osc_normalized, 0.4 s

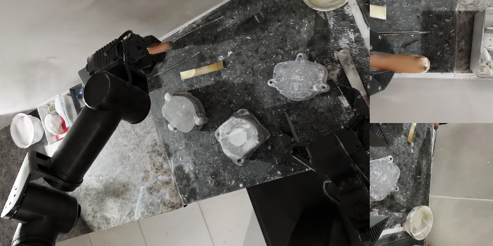R 279 -216 165, 83 14 -54, 16 -99 -2, 103. L 540 121 53, 24 1 -97, 97 2 24, 25. Camera 246 -295 851, 9 45 -89, -31 -83 -46

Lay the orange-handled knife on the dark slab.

[0.000, 0.000, 0.000, 0.000, 0.000, 0.000, -1.00, -0.006, -0.004, -0.007, 0.000, 0.000, 0.000, 0.75]
